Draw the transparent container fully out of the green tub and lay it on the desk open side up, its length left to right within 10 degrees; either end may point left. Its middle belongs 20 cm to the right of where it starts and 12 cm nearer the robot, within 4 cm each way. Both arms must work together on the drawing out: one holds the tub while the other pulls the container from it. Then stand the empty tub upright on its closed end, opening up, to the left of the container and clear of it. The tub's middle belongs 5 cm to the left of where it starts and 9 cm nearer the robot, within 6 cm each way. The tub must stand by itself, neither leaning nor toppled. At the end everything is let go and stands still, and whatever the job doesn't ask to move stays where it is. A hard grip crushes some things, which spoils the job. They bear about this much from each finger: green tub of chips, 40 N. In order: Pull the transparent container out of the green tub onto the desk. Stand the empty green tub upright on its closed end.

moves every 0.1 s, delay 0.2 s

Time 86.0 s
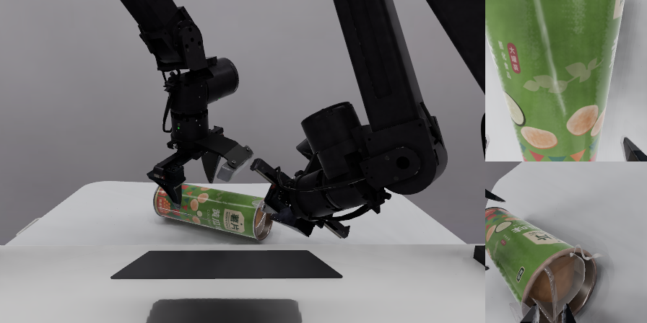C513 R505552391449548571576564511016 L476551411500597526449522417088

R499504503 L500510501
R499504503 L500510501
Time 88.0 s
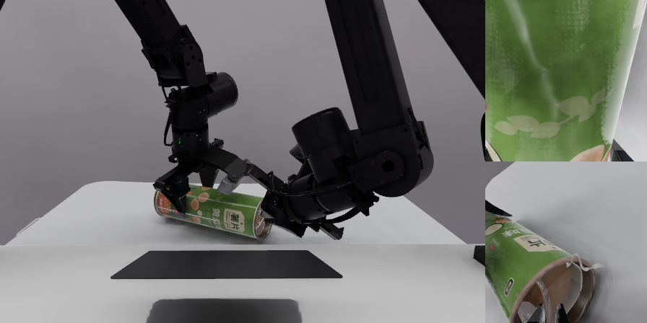C513 R504554393451550572578562510008 L476556413501597525449522417069

L500500500500500500491
L500500500500500500491
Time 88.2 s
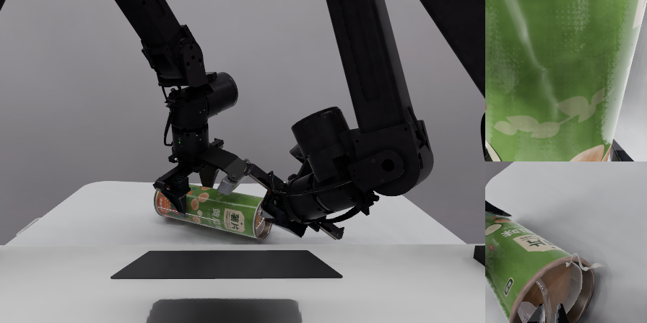C513 R504554393451550572578562510008 L476556413501597525449522417069

hold
hold
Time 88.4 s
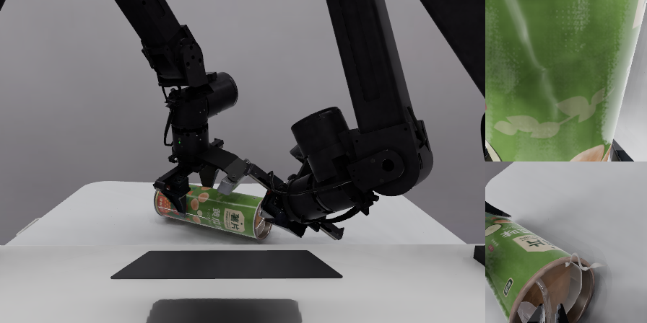C513 R504554393451550572578562510008 L476556413501597525449522417069

R506499496497504496493 L500498500
R512497493493507492493 L499496500
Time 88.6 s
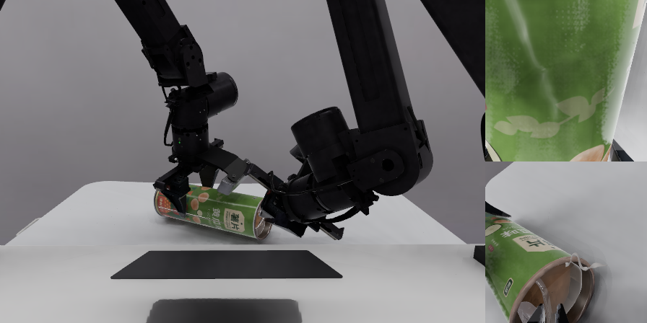C513 R504554393452550572578562509008 L476556413501597525449522417069

R522497489489508491493 L499494500500499500490
R530497487487507493493 L498493501501498501490
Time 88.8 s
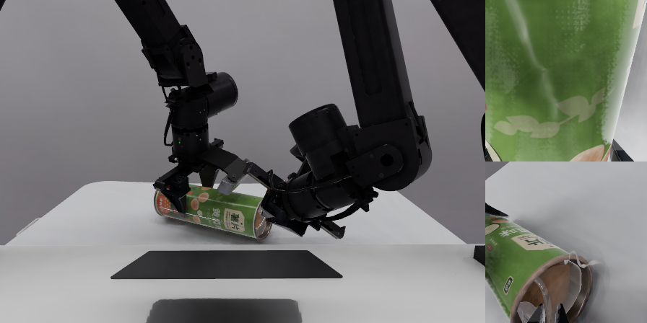C513 R506553392457555571581558504008 L476557413501597525449522417069

R536499486486504497493 L498492502501497501490
R537500486486501500494 L499492503501496500490
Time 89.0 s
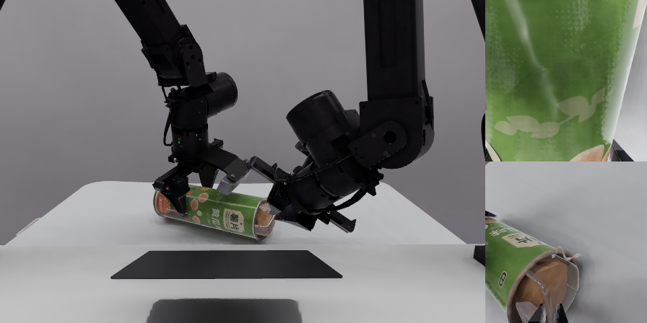C513 R511552389462563568584554496007 L475556412500597524449521417069

R525501490491500501494 L498494502501497500490
R524501490492499502494 L498495502501497500490
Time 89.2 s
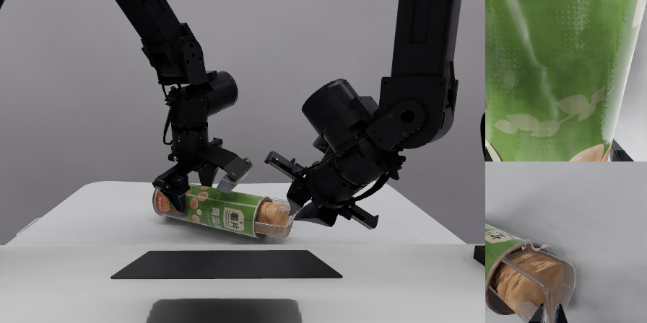C513 R517551387463567564584554491007 L475556412500597525450521416069

R530500490490498503494 L497494502501496500490
R521500492493498501494 L497494502501497500490
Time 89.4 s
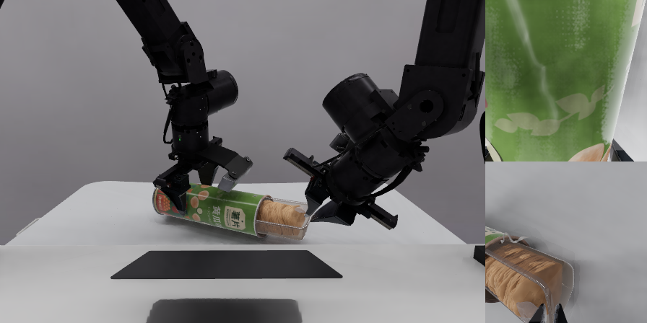C513 R522551385463571560583555487006 L475556412500597524451521415069

R521500493493497501494 L497495502501497501490
R528499492491497503494 L497495502501497501490
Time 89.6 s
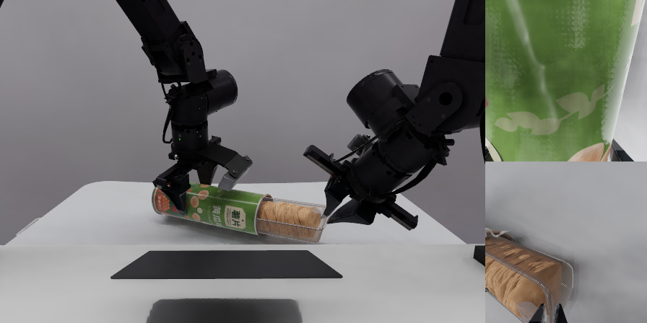C513 R527551384461574555582556484006 L475555413500597525453521414069

R533500489490496504494 L498495502501496500490
R532500488490495504494 L497495502501496500490
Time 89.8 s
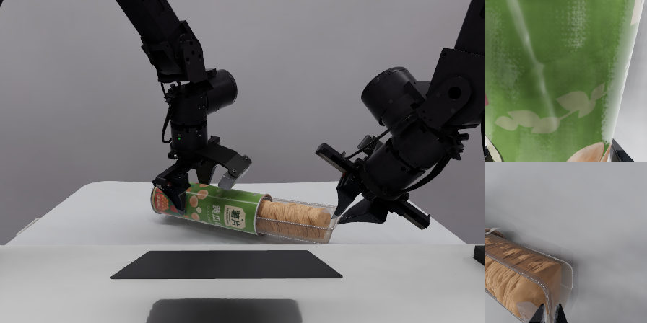C513 R532551383459576551581556482006 L475555413499597525454521414069

R531500489490494505494 L497495502501497501490
R530498491491493505494 L497496502501497501490
